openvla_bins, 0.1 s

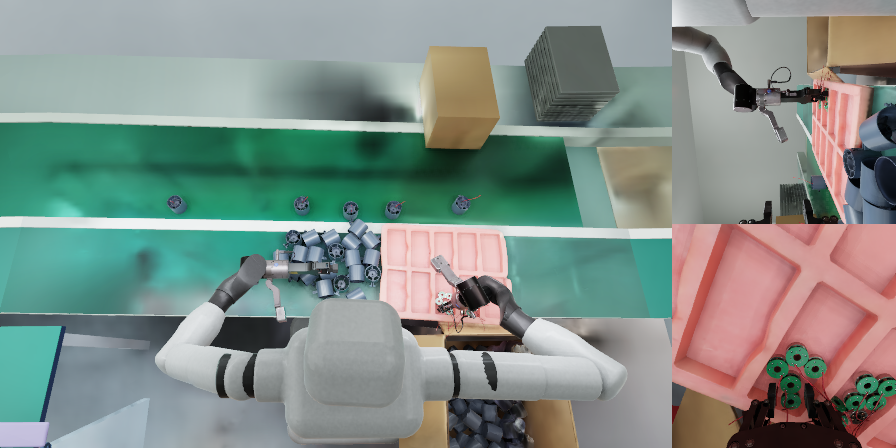R 369 270 1287, 0 32 95, 91 -40 13, 31. L -9 136 1194, 100 -1 0, 0 33 94, 35. Camera 1347, -1 -32 -95

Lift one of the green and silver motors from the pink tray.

129 128 129 128 128 128 108 128 128 128 128 128 128 125
